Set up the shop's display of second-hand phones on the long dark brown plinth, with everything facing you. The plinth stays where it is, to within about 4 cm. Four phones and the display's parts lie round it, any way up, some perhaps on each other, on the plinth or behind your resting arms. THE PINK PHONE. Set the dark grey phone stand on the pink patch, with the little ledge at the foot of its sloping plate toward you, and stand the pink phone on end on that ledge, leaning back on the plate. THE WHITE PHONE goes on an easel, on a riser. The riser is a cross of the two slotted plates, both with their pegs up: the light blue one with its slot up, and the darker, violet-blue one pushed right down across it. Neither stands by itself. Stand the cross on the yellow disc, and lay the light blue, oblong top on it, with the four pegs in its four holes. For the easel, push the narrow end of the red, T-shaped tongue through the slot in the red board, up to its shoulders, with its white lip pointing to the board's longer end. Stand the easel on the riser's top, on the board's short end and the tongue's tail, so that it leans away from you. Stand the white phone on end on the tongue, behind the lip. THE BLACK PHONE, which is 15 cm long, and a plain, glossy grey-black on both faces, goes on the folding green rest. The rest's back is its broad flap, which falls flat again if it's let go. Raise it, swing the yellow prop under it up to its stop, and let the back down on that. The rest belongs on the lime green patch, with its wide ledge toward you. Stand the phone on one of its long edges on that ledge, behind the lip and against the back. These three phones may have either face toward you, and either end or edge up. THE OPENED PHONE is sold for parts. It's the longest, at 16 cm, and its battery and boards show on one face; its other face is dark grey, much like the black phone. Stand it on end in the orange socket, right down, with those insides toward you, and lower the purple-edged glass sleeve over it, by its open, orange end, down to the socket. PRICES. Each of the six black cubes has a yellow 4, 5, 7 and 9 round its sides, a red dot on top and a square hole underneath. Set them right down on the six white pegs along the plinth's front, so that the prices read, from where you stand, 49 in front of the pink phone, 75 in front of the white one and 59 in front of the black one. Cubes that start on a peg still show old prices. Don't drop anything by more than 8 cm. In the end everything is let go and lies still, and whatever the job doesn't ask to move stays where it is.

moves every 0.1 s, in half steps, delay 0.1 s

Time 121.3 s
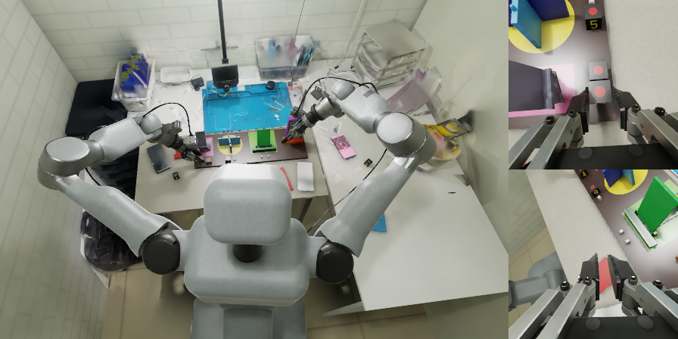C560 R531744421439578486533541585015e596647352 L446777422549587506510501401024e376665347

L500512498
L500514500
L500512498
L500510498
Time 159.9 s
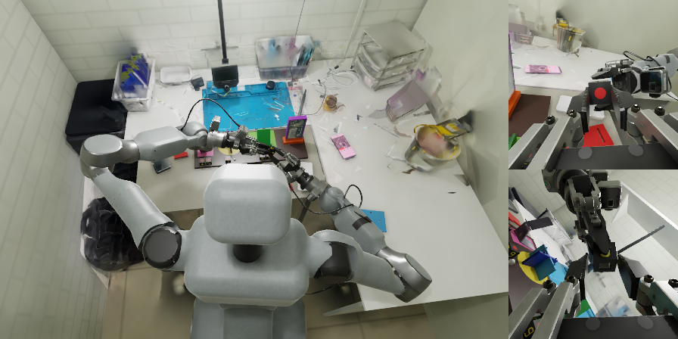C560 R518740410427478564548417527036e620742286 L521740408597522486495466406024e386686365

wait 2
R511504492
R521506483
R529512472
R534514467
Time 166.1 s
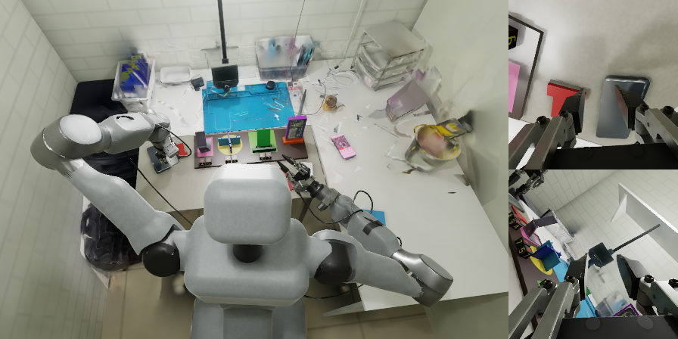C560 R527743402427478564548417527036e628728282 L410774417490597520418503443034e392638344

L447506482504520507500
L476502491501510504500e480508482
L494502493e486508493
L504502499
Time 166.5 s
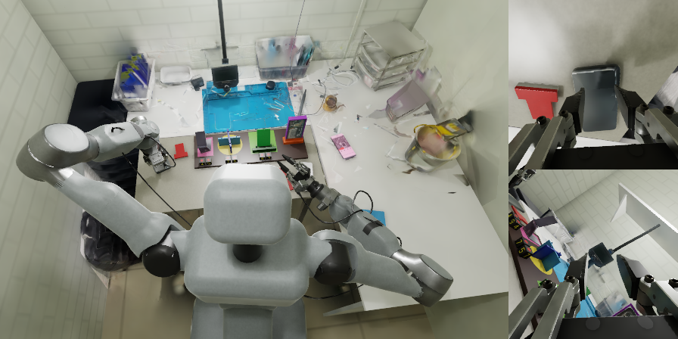C560 R527743402427478564548417527036e628728282 L400775415488596524411500453034e387638338

hold
hold
hold
L500510500500500500540
L500516502500502500540
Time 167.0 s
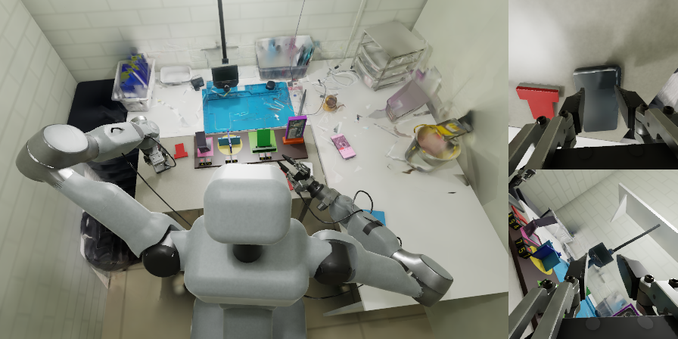C560 R527743402427478564548417527036e628728282 L401775415488596524411500454040e387639338

L501520504502502500540
L498522509502500500525
L497526507502500500513
L496526509502500500505
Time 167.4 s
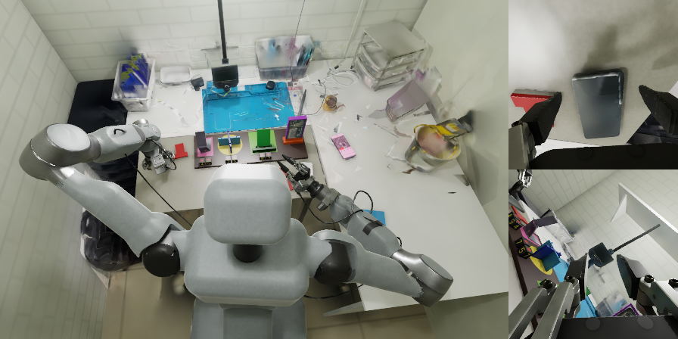C560 R527743402427478564548417527036e628728282 L401780416488596524411500455087e386641341

L497522507
L498518509
L498514509
L497514507
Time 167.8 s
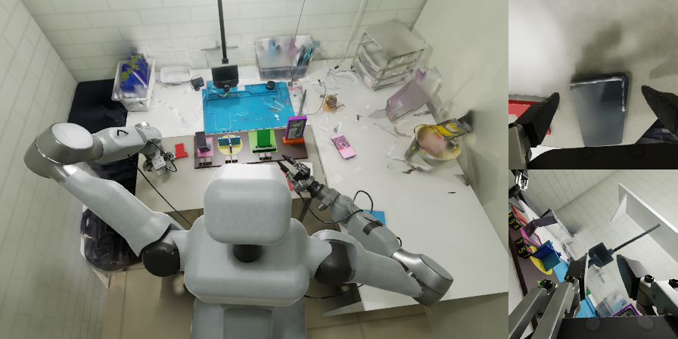C560 R527743402427478564548417527036e628728282 L400784416488596524411501455089e386643343

L498514509
L497514507
L497512507
L499506506
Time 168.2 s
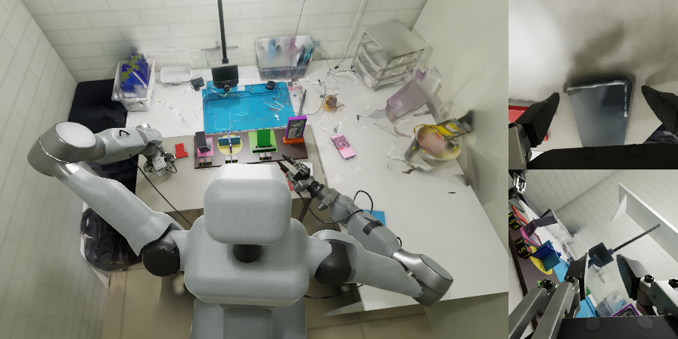C560 R527743402427478564548417527036e628728282 L400787417488596524411501455089e386645345

L499500506
L499498504
L499498504
L499498504
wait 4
L500500500500500500460
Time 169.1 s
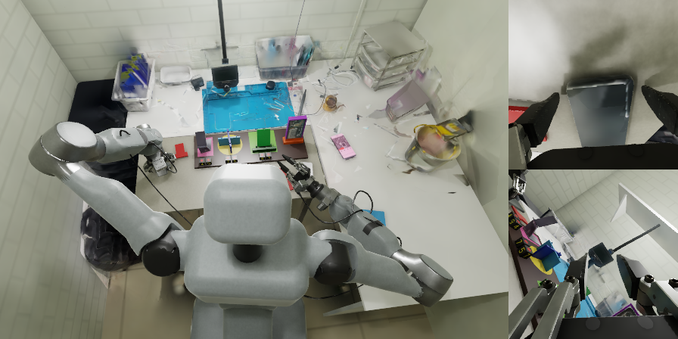C560 R527743402427478564548417527036e628728282 L400788418488596525411501455089e386646346

L500500500500500500460
L500500500500500500460
L502502498500500500460
L502502498500500500460
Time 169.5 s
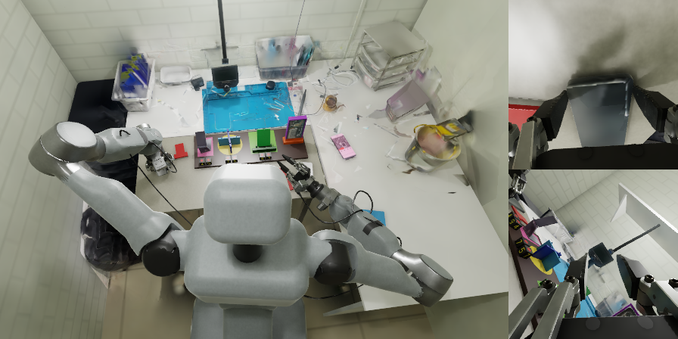C560 R527743402427478564548417527036e628728282 L400787418488596525411501455071e386645346

L500502498500500500460
L500482498
L502462498
L518428507503508505490
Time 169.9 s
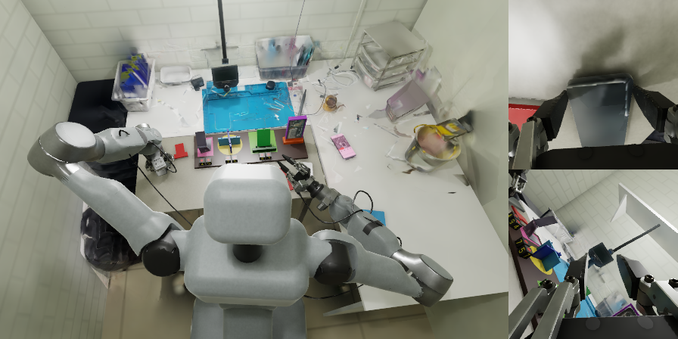C560 R527743402427478564548417527036e628728282 L400785417488596525411501455071e387644344

L533408512506516511490
L559400519512530520490
L576400523513538526490
L594412522514542528490
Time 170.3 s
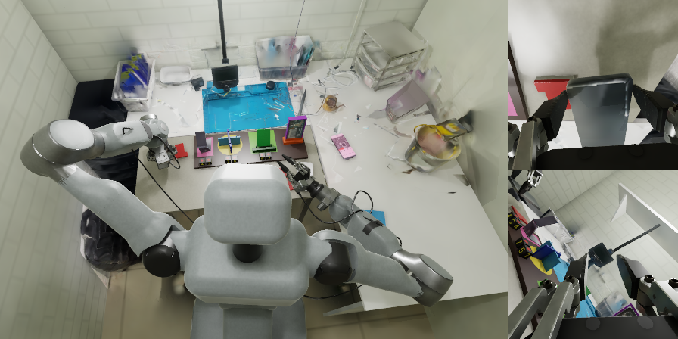C560 R527743402427478564548417527036e628728282 L407768420482593532405493468071e392634339

L595422526516546529490e553458497
L596438521516546529490e552468506
L596446521516546529490
L596456521517546531490
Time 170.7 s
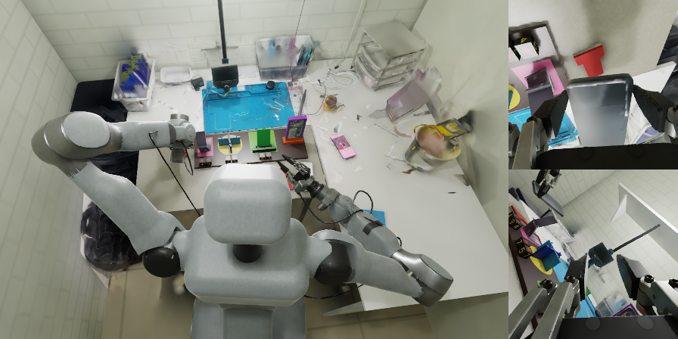C560 R527743402427478564548417527036e628728282 L426753426476584549403474498071e405625340

L594462522516544529490
L596474519514544530490
L594480522517544531490
L594490520517546531490e548512543
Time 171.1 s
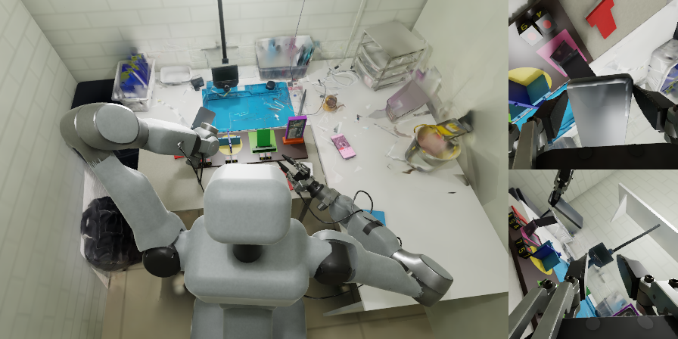C560 R527743402427478564548417527036e628728282 L445746431478571566415452523071e420621345

L593496518514546530490e532526549
L595510515512544528490
L594514520514544530490
L592522520516542529490e546546564
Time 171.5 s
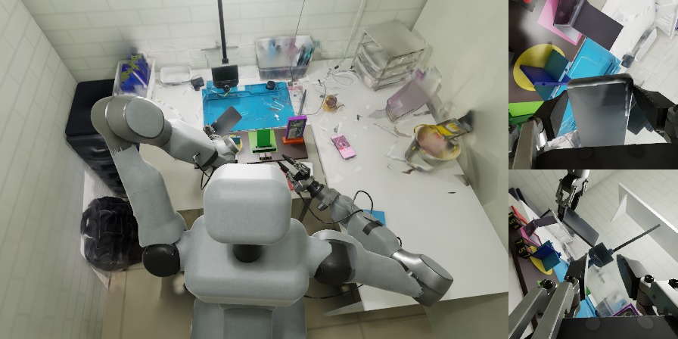C560 R527743402427478564548417527036e628728282 L465745436488559580440432542071e432625354

L591526524516542529490e530560569
L594546522514542528490
L592550522516542529490
L584564522514540528490e548580564
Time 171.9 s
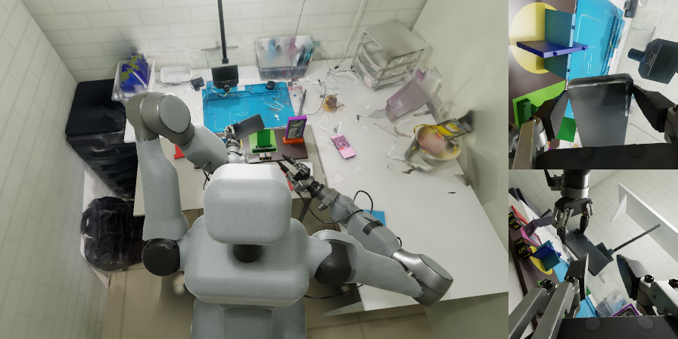C560 R527743402427478564548417527036e628728282 L485752440504548588471417547071e443635366

L579570525514538528490e510602569
L544568516509522514490
L520558506505508503490
L505530503e488542523
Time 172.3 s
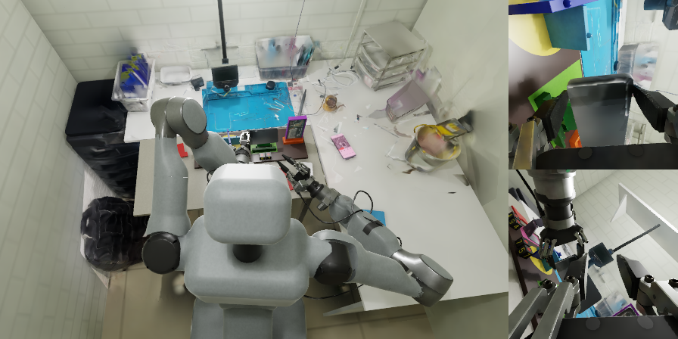C560 R527743402427478564548417527036e628728282 L498765443517543589495410544071e449650377

L503506504e480522510
L499494506
L503492505
L501492504
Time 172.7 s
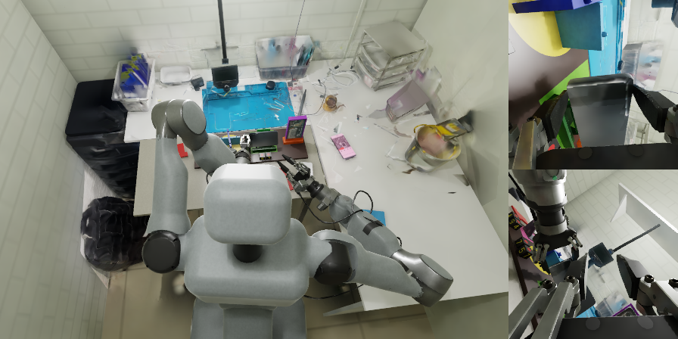C560 R527743402427478564548417527036e628728282 L498768443518543589495410544071e447655379

L501494504
L501496504
L500496502
hold
hold
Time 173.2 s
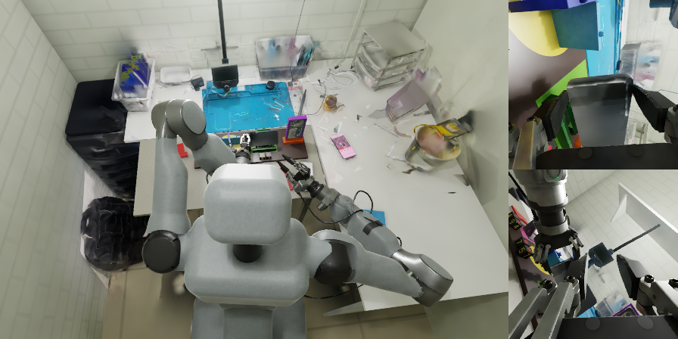C560 R527743402427478564548417527036e628728282 L498768444518542589495410543071e447655380

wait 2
L500508498
L499514496500504500490
L499516496e456532513
L496516499e442542516
L498520498
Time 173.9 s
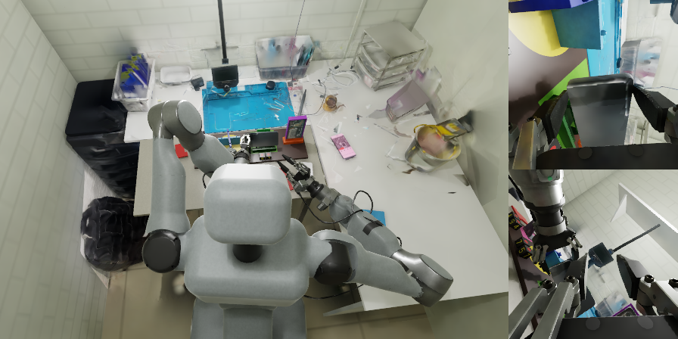C560 R527743402427478564548417527036e628728282 L498769444519541589497410543071e443658381

L502514498
L502512500e463534510
L502514500e455544511
L498516498
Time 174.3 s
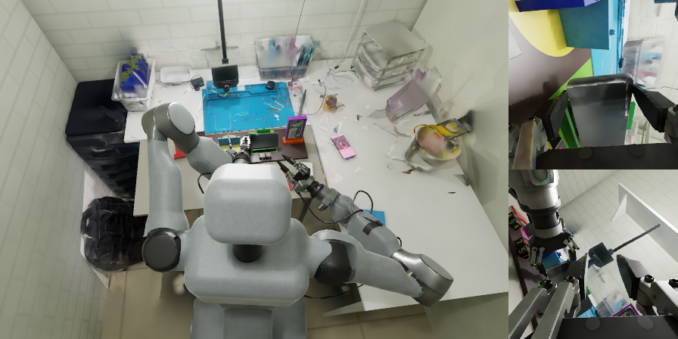C560 R527743402427478564548417527036e628728282 L498771443519541589497410543071e437664383

L502506498
hold
hold
hold
L500502502500500500519
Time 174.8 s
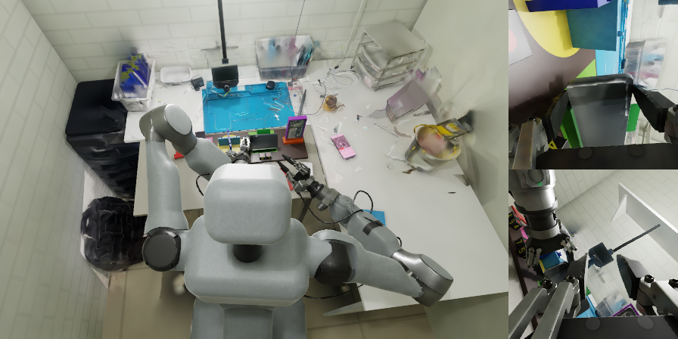C560 R527743402427478564548417527036e628728282 L498773443519542589496410543071e435667383

L500502502500500500519
L500502500500500500517
L500502498498500500506
hold
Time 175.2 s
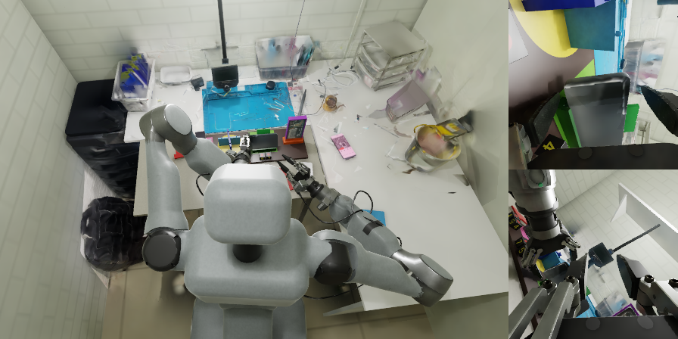C560 R527743402427478564548417527036e628728282 L498772443519541589496410543089e435667383

hold
hold
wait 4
R516498499493504495540 L494494483
R534498497483508489540 L491486467
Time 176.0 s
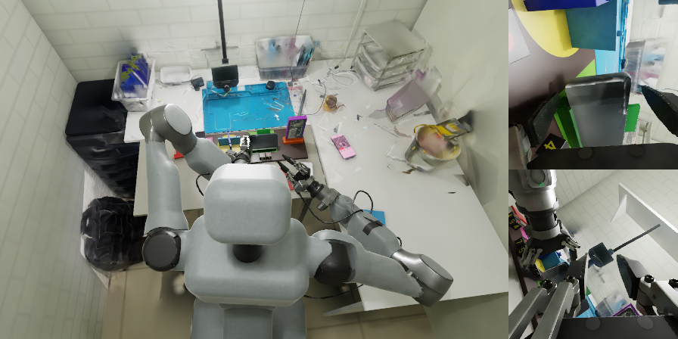C560 R528743402427479565548417527042e629723283 L498772443519542589496410544089e434667383

R555494491472512481540 L490476449502500498500
R573494485462514475534 L487468437501502496500e466494493
R574506471454510473522 L457460439500510480500e405484474
R599526464443516469511e386178603 L430450449502516461500
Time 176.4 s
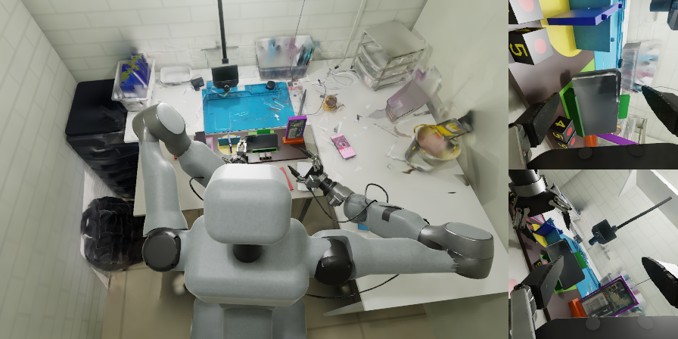C560 R541741402432501574542418539093e633679295 L495766433523540589493410542089e427665380

R624524458441518469500e363248538 L401456453499514457500
R619518455447514478500 L398456451499514457500
R617524454450512484500 L400456459500512459500
R621530453452510485500e452446455 L405464464501510463500
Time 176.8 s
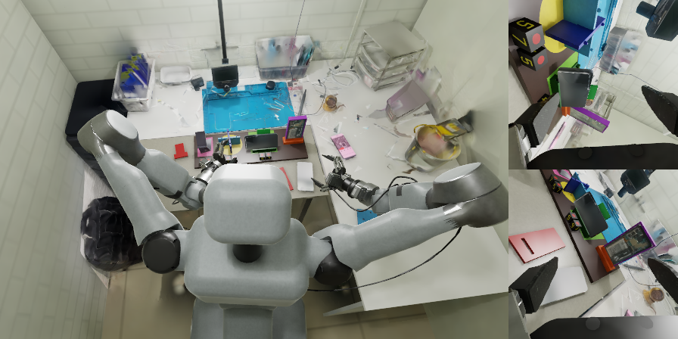C560 R564747394444543571535435567099e611632307 L479755423546527585469415543089e398659366

R621532451455506489500e501488424 L426472476501506473500
R623526452458504492500 L442482485500502482500e444498438
R623530454462502492500 L471488496502502491500e468502466
R618538449464498493500e524522499 L484500503
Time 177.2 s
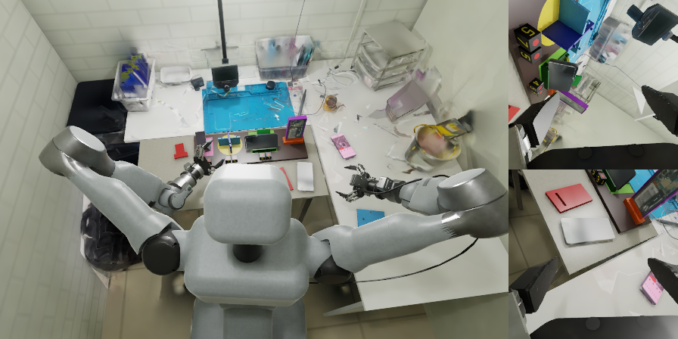C560 R587754382450568553534459585099e606627301 L467749418555517582456422545089e383657351

R613544442464494495500e543538499
R613544444468492494500
R611548443472488493500
R606554440473486495500e559568498
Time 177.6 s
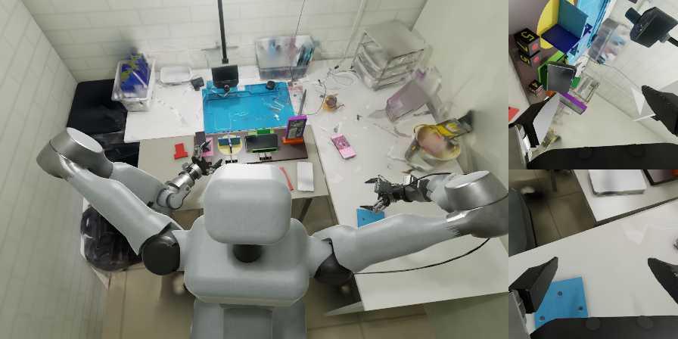C560 R609763368450581530527482595099e613633302 L466749418555516582456422545089e382657350

R598556439479484496500e562578481
R591554445485484495500
R569540457489488494500
R551530469491490496500e532554475
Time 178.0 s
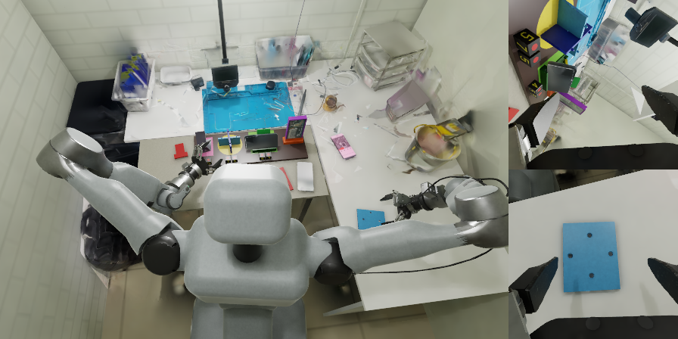C560 R627774355450586510515497599099e623647301 L466749418555516582456422545089e382657350

R524514487496494499500e522536477
R507502507
R501498506
hold
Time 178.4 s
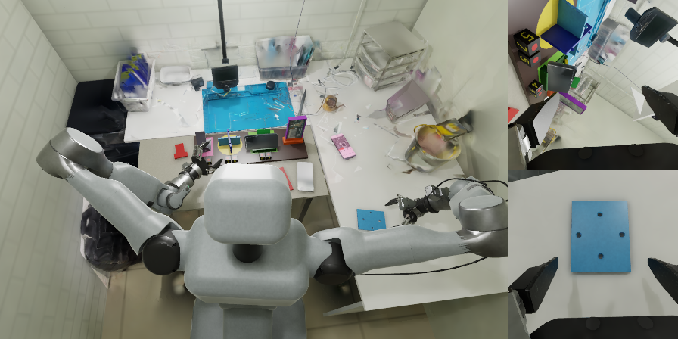C560 R632777352451587506512500599099e627653298 L466749418555516582456422545089e382657350

hold
R488518502
R480532504
R473534499e517536472
R479528498e519538463
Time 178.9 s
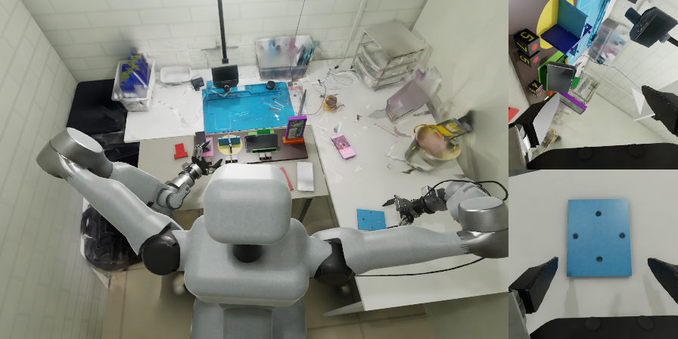C560 R630781352451587506512500599099e628655298 L466749418555516582456422545089e382657350

R481518506
R486514503
R488514500e508524480
R488514500e509528476
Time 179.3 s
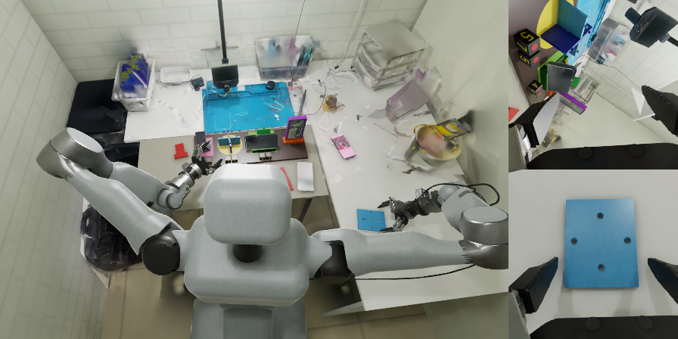C560 R628785352451587506512500599099e630660293 L466749418555516582456422545089e382657350

R488512502
R490512500
R492512500
R493508497e504514489
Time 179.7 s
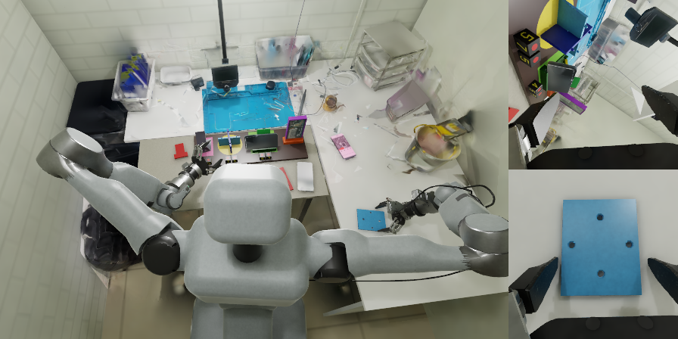C560 R626788353451587506512500599099e631664290 L466749418555516582456422545089e382657350

R498502498e504512489
hold
hold
R499502496
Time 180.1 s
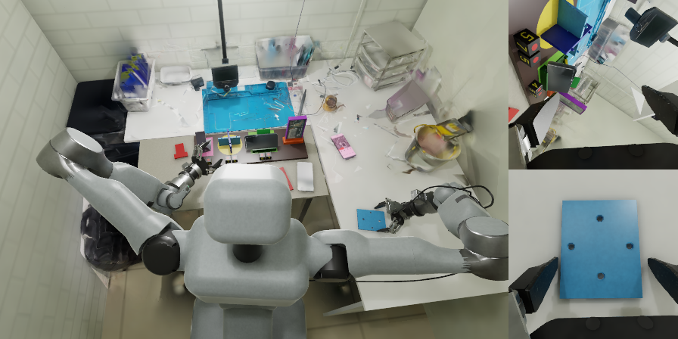C560 R625788353451587506511500599099e632665289 L466749418555516582456422545089e382657350

hold
hold
hold
hold
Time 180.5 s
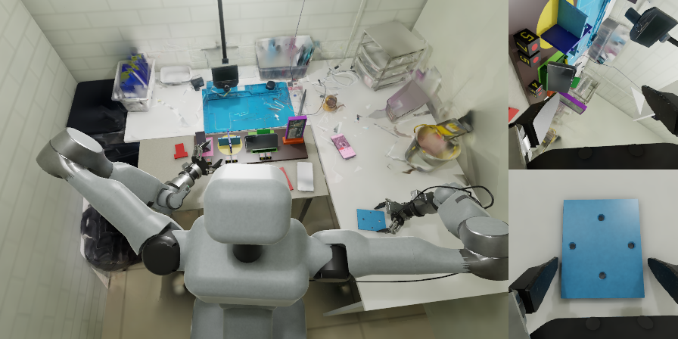C560 R625788353451587506512500599099e632665289 L466749418555516582456422545089e382657350

R498500500500500500460
R498500500500500500460
R500500502500500500460
R502500502500500500460
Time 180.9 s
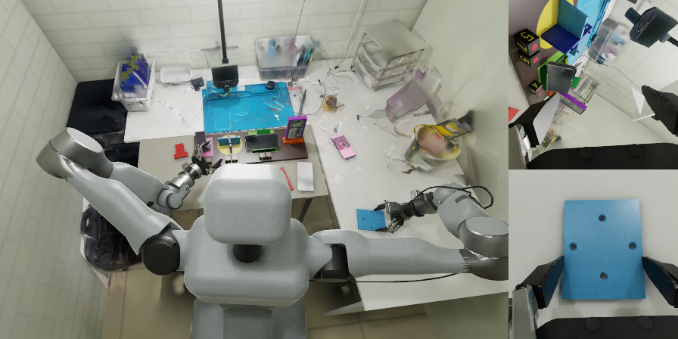C560 R625788353450587506511500599088e632665289 L466749418555516582456422545089e382657350

R500500502500500500460
R500500502502500500460
R500480500
R500460498
